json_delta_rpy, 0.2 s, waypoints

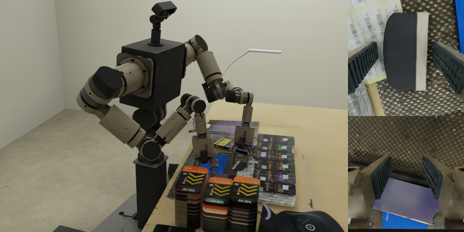R 412 -230 66, 12 5 -99, -93 -36 -13, 37. L 472 41 14, 0 -28 -96, -100 1 0, 62. Base. Camera 940 -1607 871, -42 84 -34, 90 44 0

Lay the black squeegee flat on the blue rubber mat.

{"right": {"position": {"x": 0.5, "y": 0.9, "z": -0.4}, "rotation": {"roll": -0.1, "pitch": -0.1, "yaw": -0.1}, "grip": 0.50}, "left": {"position": {"x": 0.2, "y": 0.6, "z": -1.2}, "rotation": {"roll": -0.1, "pitch": 0.0, "yaw": -0.1}, "grip": 0.53}, "base": {"forward": 0.0, "left": 0.0, "turn_left": 0.1}}
